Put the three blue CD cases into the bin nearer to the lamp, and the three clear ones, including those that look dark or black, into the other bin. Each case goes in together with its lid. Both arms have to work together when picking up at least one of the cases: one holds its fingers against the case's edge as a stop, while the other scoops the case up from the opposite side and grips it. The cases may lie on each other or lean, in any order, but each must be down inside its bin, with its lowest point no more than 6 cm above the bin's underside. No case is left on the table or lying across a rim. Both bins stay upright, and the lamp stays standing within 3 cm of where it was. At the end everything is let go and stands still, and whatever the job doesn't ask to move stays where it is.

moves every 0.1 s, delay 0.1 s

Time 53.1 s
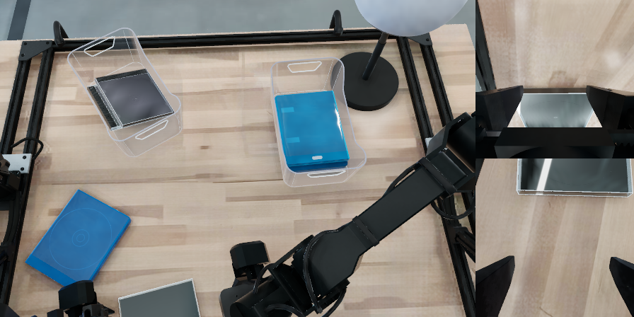C566 R498691262455589488475500597072 L441700252542590512475499597077

L510503503
L515500503
L517500503
L525500505
L531500507500500499500
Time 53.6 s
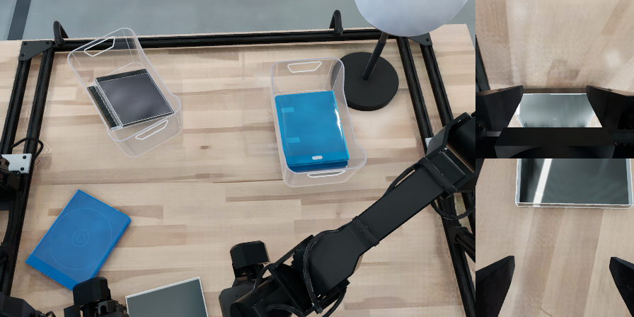C566 R498691262455589488475500597072 L448701254542590512475499597077

L527499506
L520500504
L509500501
L503500500
hold
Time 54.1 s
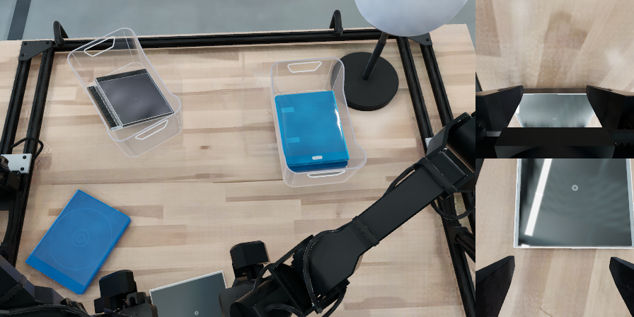C566 R498691262455589488475500597072 L457701257543590512474500597077

hold
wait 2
R499508500 L500500501500499500500
R499518502500499501500 L499501501500498500500
R499521501 L498501501500497500493
R499522501 L498501501500496500493
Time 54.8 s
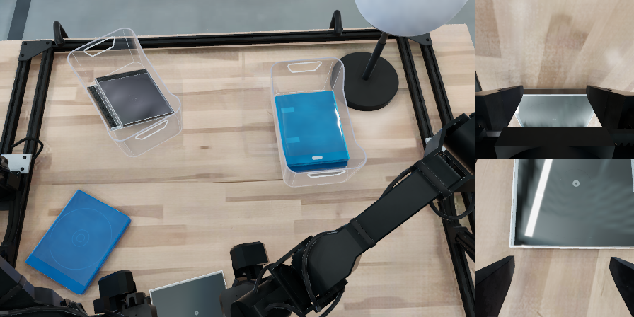C566 R497695263454588488475500597072 L457702257542590512473499596076

R499515500 L499500501500496500492
R500511500 L499500501500497500500
R496504499
R493501499
R493499499 L505500502
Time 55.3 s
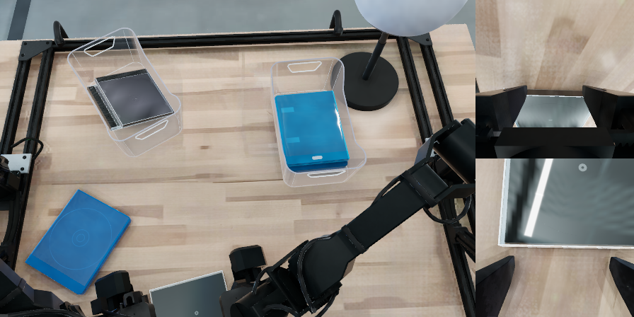C566 R497701262454588488474500597072 L456702257542590514469499595068

R496500500 L509500503
L507497502499496498500
L504494501498493495500
R498499500 L503490500494492487500
R498499500 L503487500491493480500
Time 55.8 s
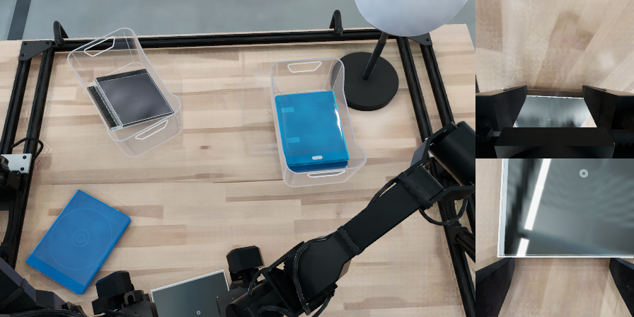C566 R496702262456589488474500597072 L457701257545588514465502594067

R498498500 L507487501485502477500
R498499500 L511487502481511476500
L510491502480519480500
L509492501480521484500
L499495499483516490500
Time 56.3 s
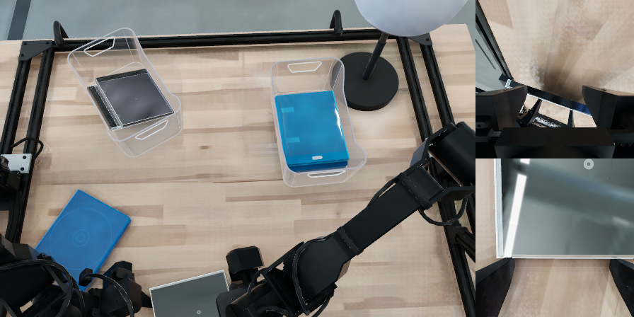C566 R496702262456589488473500596071 L461696256572567482486539591067

L490496496486510495500
L495489499482496501500
R502501500 L503481503477486507500
R502501500 L514480509470469511500
L520484512466458514500
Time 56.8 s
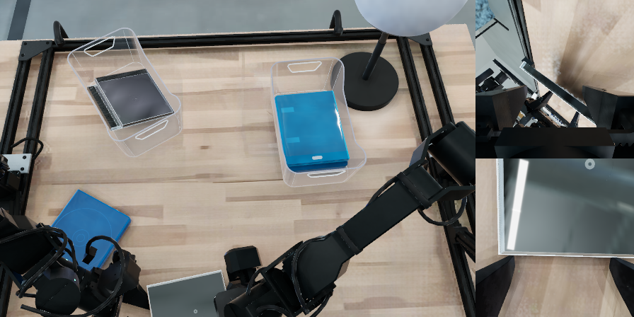C566 R495701262454588488474500597071 L461690257576555466484567572067

L520487516466451512487
L518490518469449509487
L510497515478456504472
L505501511484463501479
L500504505493474500463
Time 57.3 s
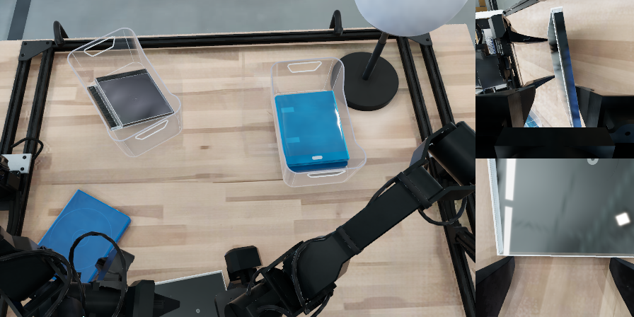C566 R495701262454588488474500597071 L469686264583555505445584501042

L499504502499482501474
L498502501501492501475
L500499500500497500488
R504497500 L500494500500500500490
R508493501 L500489500500500500490
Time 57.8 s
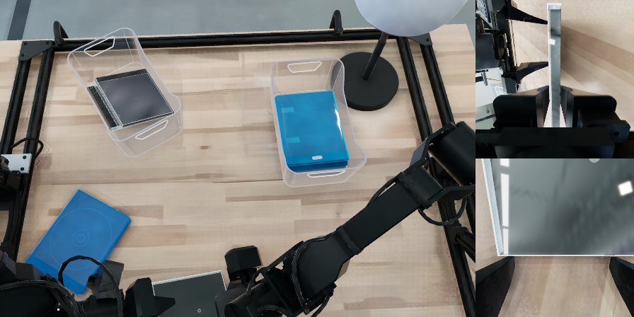C566 R495701262454588488474500597071 L469686265581555522447583486010

R513484503 L499481501500500500490
R515477504 L499474501
R509483503 L500482500
R503495501 L500494500
hold
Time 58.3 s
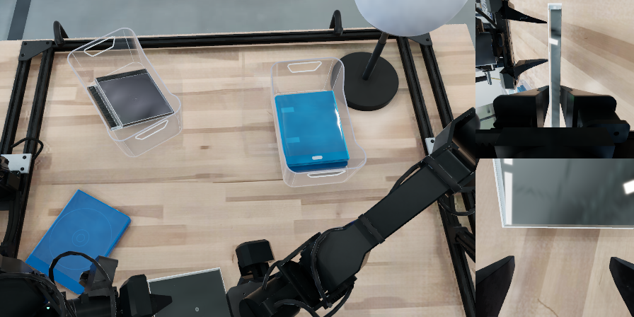C566 R500693263454588488474500597071 L469678265581555522447583486010

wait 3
R499498503500504499500 L499493501501502501490
R498496506499507499500 L498487503501503503490
R494494514499516499500 L493481513502510510490
R491494520499523499500 L488479522503516515490
R490494522499526499500 L480479534502523518490
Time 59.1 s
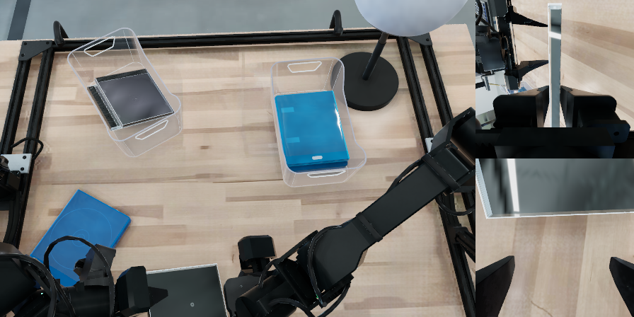C566 R499692267454589494489501599071 L467672268577562515438578492010

R490496522500525500500 L474481543501526518490
R493499515500517500500 L475480554498520512490
R496501509500510501500 L477478560496513507490
R498501504500505500500 L481478565494503501490
R500501502 L483478565494497498490
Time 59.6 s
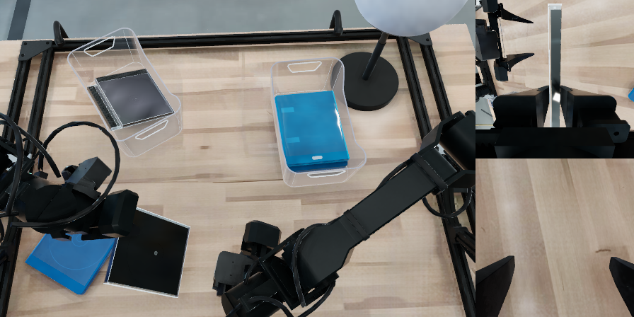C566 R495691274454588509519500598071 L454661293562578490423563511010

L485481566495489495490
L484481567495484493490
L482483566495480491490
L481483566495477490490
L478488564498476492490
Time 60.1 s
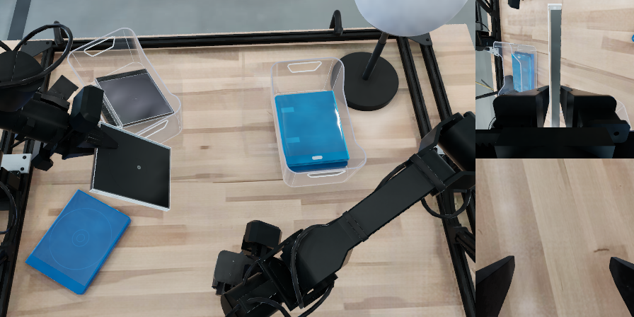C566 R495691275455589510521500598071 L446652323571570498430571489010

L477491565500476493490
L475498565503478498490
L473504566505480502490
L474511561506485507490
L474517558506489509490
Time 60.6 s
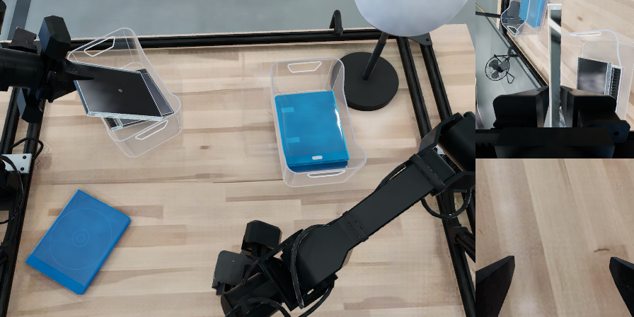C566 R495691275455589510521500598071 L431650358569565531445576465010

L488525542503494508490
L500531529501497505490
L510535515499499504490
L511534511499499503490
L509530505
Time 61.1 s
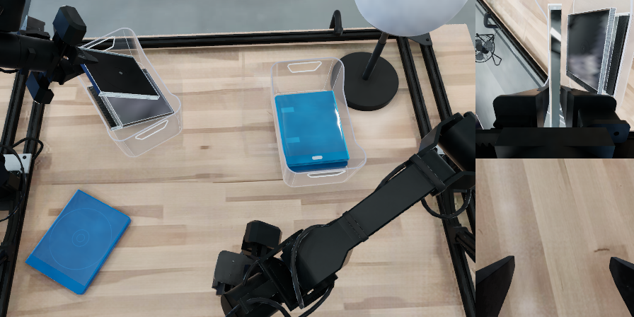C566 R495691275455589510521500598071 L428664374560571537440570462010

L505525504498500502490
L503518502
L502513501
L504503502500500501524
L506495503499500502524
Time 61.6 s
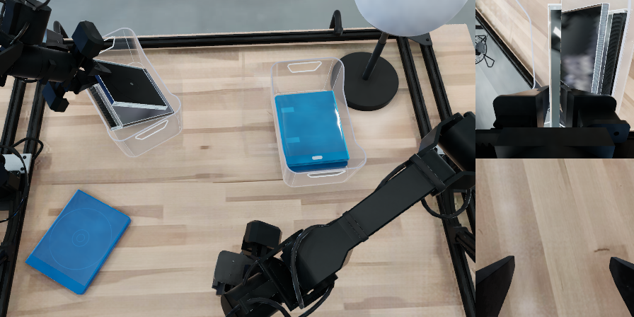C566 R495691275455589510521500598071 L430674376558573536438568461012

L504491498496499506535
L500495491493499511519
L495500485491500515514
L492502483491500516505
L492503484492500515500
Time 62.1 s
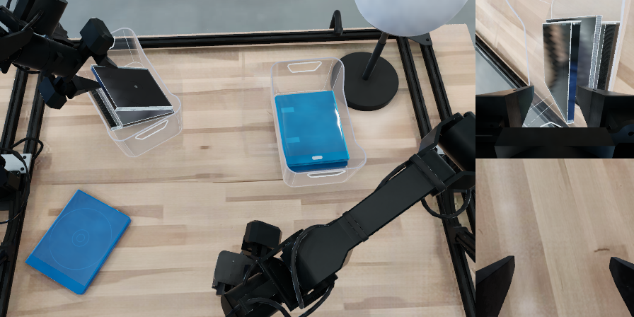C566 R495691274455589510521500598071 L431671372545585527428553455052

L493503486493499512500
L495503493496500507500
L498501498
hold
hold
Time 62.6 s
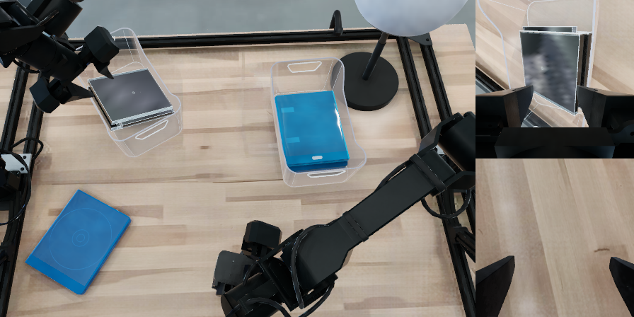C566 R495691274455589510521500598071 L428672367533592520422539451053

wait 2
L498495497500501501500
L496488495501503502500
L490491484504513507500
L485496474507522512500
L482504467509531516506
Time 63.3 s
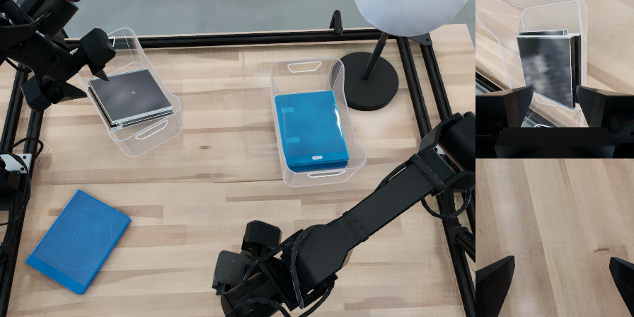C566 R495691275455589510521500598071 L426669363529594519414535462053

L482510464510536517506
L482513464509540516508
L482512464507541514505
L483512464505541512507
L483513464505542511505
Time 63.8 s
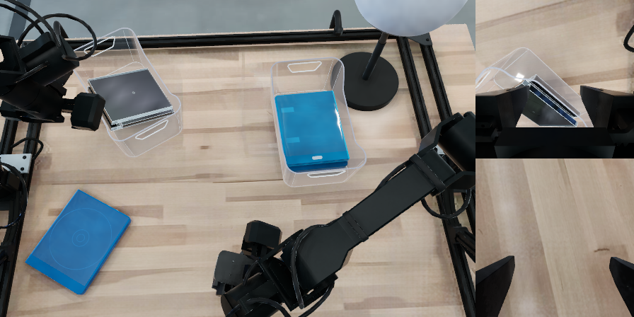C566 R495691275455589510521500598071 L418673345516597517405511529063

L484514466504542510508
L484514467503543509506
L484514468502543508507
L484514469501543507500
L485514470500543506505
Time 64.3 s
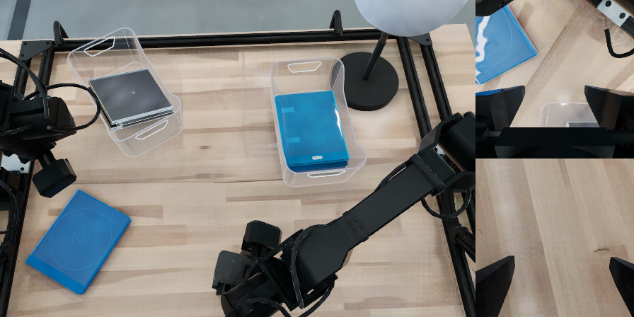C566 R495691275455589510521500598071 L410680328511599511450496586074

L485514471500544504500
L485514471498544503500
L486513471498543502500
L488512475497537500500
L489512479497531500500
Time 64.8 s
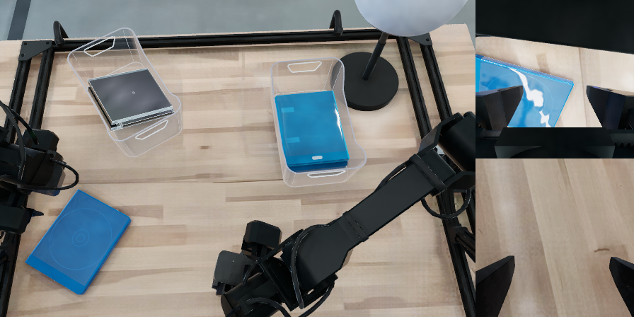C566 R495691275455589510521500598071 L404686314510600500523498597078

L493511487498520500500
L495511491499512500500
L498507497499505499500
L499502499
hold
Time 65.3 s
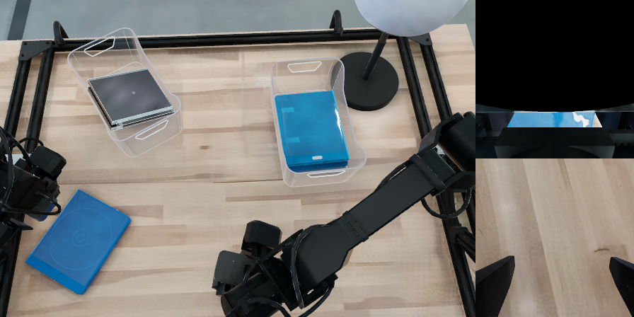C566 R495691275455589510521500598071 L401691309510599494547500588078

hold
hold
hold
L501507499500499500500
L501514498
L500519499
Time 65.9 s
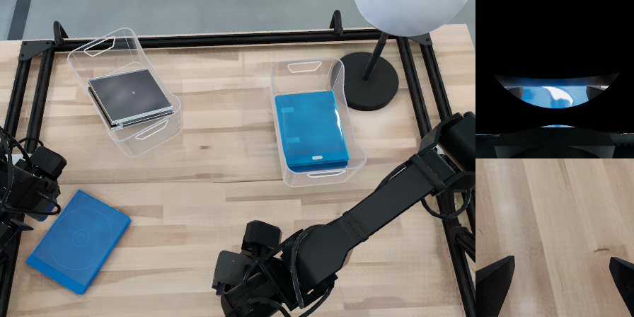C566 R495691275455589510521500598071 L402692309511599494547500588078

L500521500
L500518500
L501514500
L505507497500499500500
L509503495
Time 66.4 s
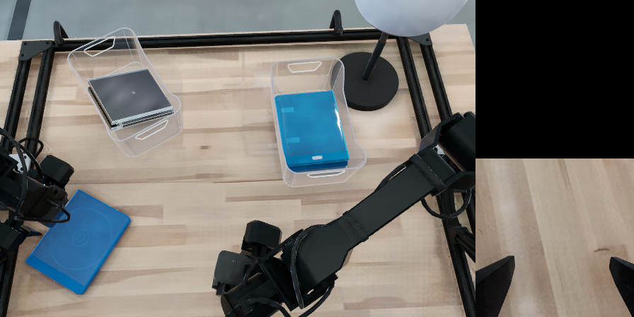C566 R495691275455589510521500598071 L402701308510599494547500588078

L513499492500499500500
L515499491500498500500
L521500487500496500500
L526500483500495500500
L533499479500494500500
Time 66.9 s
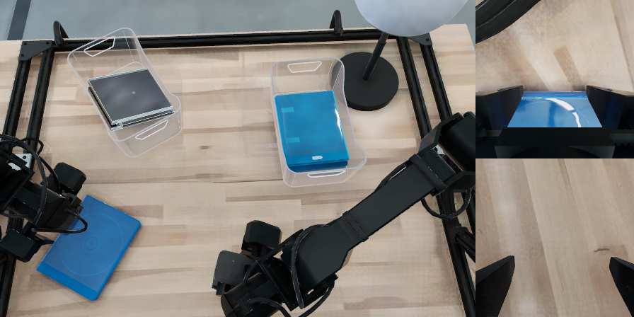C566 R495691275455589510521500598071 L410701304509599495543501590078

L537500478500494500500
L541499478500494499500
L540499479500494499500
L541499479498494496500
L541500481497493494500
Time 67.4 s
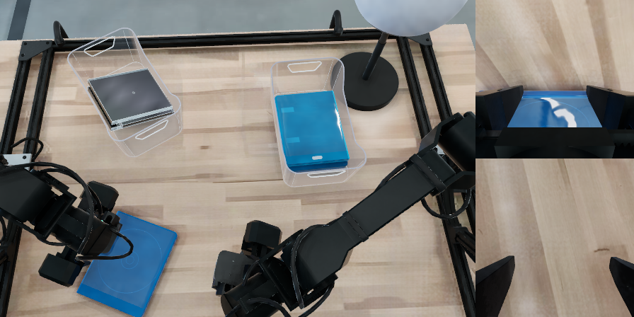C566 R495691275455589510521500598071 L429701294511599495534500594078

L541499482495494487500
L540498483494494481500
L539499485495494481500
L540499485495494483500
L530499489497495490500
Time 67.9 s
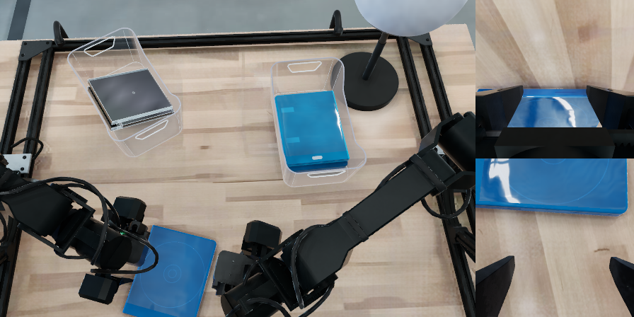C566 R495691274455589510521500598071 L450701286537593491524500597078

L520500493499496496500
L510500497
L503501500
hold
hold
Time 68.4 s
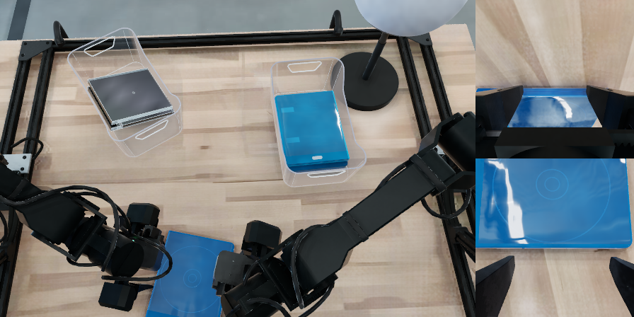C566 R495691275455589510521500598071 L457701284543590491520500598078

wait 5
R500509501500499500500 L497500497500502500500
R501516503500498501500 L495500494
R501521503 L494500493500503500493
R500521501 L494500492500504499493
R499515500 L493501493500503500492
R500511500 L494500494500503500495
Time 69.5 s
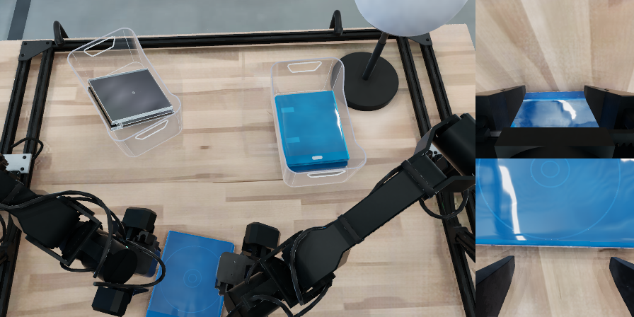C566 R495699275454588509519500598071 L455701281543590490524500597071

R497505501 L501500495
R493502502 L507500495
R494500502 L511499496
R496500501 L511499497
L507497498501503497500
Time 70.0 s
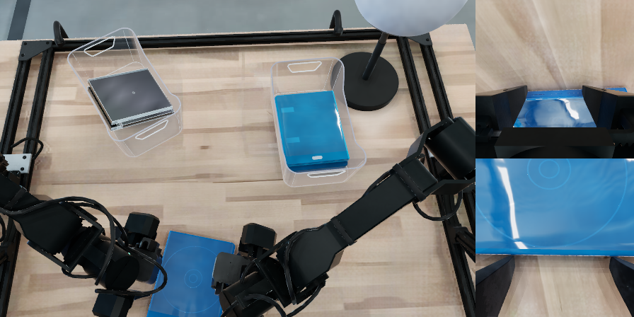C566 R494701276454589509519500598071 L456702279542590489526500597067

R498500501 L505494499502506494500
R498499501 L504490500506506486500
R497499501 L504486501509505479500
R497499502 L507485500514496477500
R497498502 L510487499517487477500
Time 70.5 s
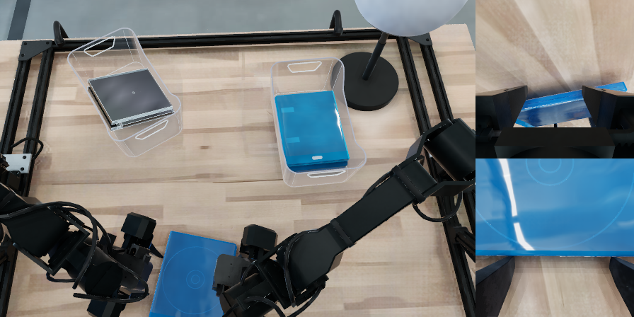C566 R495702275456589508519500598071 L457700279557582495533483593066

R497499502 L511489499518480480500
R497499502 L509493501519477484500
R497499502 L500494503516482490500
R497499502 L490496505514489495500
R498499502 L495490502518503502500
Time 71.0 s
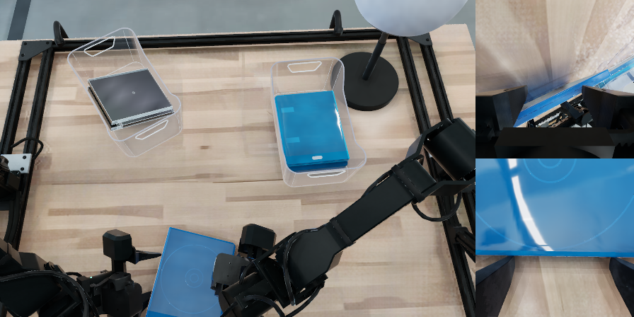C566 R493701276454588509519500598071 L460695280572559537497449586066

L504482498523514506500
L514481492530527510500
L519482488535535513500
L519486485537539512488
L517489483535540510488
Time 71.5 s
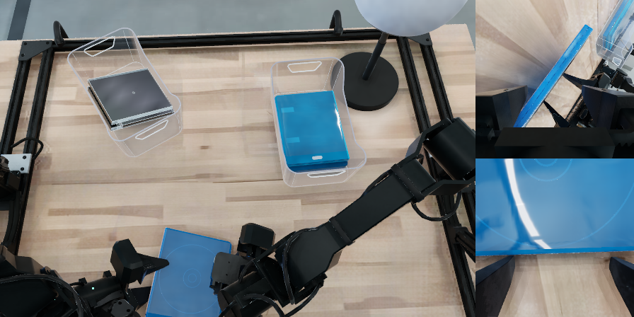C566 R493701276454588509519500598071 L464688277577554534536419547064

L511496486528535506473
L507501490522529503479
L502503495512519501466
L499503497506513501476
L499501499501506501473
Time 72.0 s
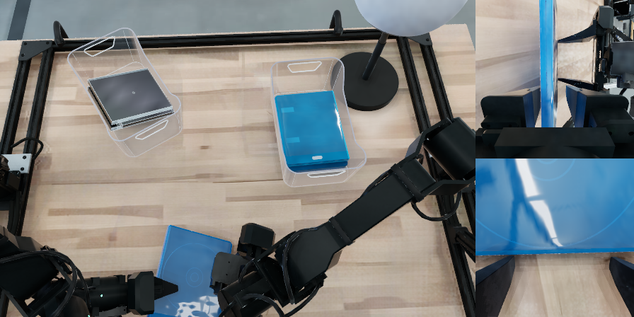C566 R493701276454588509519500598071 L469687272584553513554417491021

L500500500501502500485
R504496500 L500494500501501500486
R508492498 L499489500500501500486
R512483497 L499480500500500500486
R514476497 L500474500
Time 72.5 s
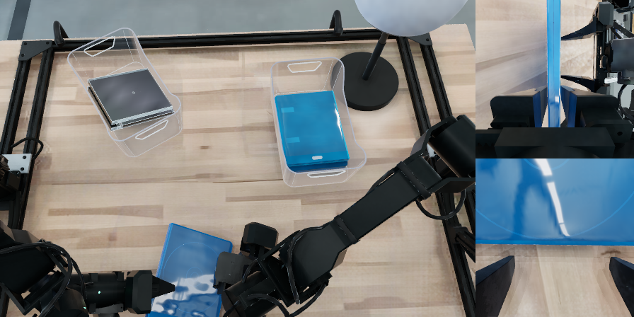C566 R495699276454588509519500598071 L468684272584553511554417488014

R509484499 L501482500
R503495500 L500494500
hold
hold
hold
